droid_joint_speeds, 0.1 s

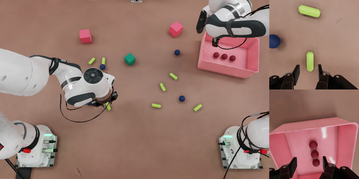R joints 7 11 10 -123 -23 123 -38, 516 -437 167, -3 -33 -94, 94 -32 8, 58. L joints -41 4 -22 -155 3 159 -87, 186 168 60, 1 0 -100, 38 -93 0, 42. Camera -107 9 1032, 36 1 -93, 1 -100 0

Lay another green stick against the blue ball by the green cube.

[-0.07, 0.19, -0.06, -0.01, -0.12, 0.15, -0.09, 0.34, 0.00, 0.00, 0.00, 0.00, 0.00, 0.00, 0.00, 0.53]
